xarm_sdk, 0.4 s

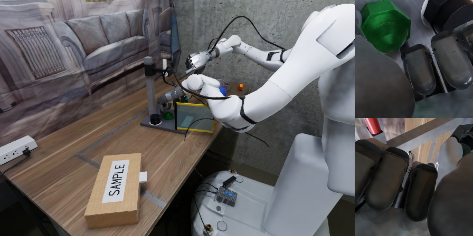R 559 -61 215, 63 18 -76, -29 -85 -44, 74, tips -53 -119 236, -52 -209 237, -13 -141 136, 7 -140 130, 21 -146 122. L 590 73 37, -4 17 -98, 95 30 1, 52, tips -66 140 221, -66 204 221, -25 149 130, -6 151 126, 10 156 118. Camera 98 807 546, 44 -74 -51, -86 -51 0
right.set_servo_cartesian([558.8, -61.1, 215.2, -149.7, -28.6, -34.4])
right.set_gripper_position(668)
right.move_thumb(-53.1, -118.8, 236.3)
right.move_index(-51.6, -209.4, 236.8)
right.move_middle(-13.4, -140.5, 136.2)
right.move_ring(6.8, -140.1, 130.3)
right.move_little(20.7, -146.3, 122.0)
left.set_servo_cartesian([590.4, 73.4, 36.7, 179.5, -10.3, 107.4])
left.set_gripper_position(466)
left.move_thumb(-65.8, 139.9, 220.9)
left.move_index(-65.7, 204.1, 221.1)
left.move_middle(-24.9, 149.2, 130.4)
left.move_ring(-5.7, 150.7, 125.6)
left.move_little(10.2, 156.2, 118.3)

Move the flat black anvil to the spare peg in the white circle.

right.set_servo_cartesian([558.8, -61.0, 215.1, -149.7, -28.7, -34.4])
right.set_gripper_position(686)
right.move_thumb(-52.9, -119.3, 236.4)
right.move_index(-51.3, -208.7, 236.9)
left.set_servo_cartesian([590.8, 72.6, 34.5, 179.6, -10.1, 106.9])
left.set_gripper_position(679)
left.move_thumb(-70.9, 129.4, 220.8)
left.move_index(-70.5, 216.0, 220.3)
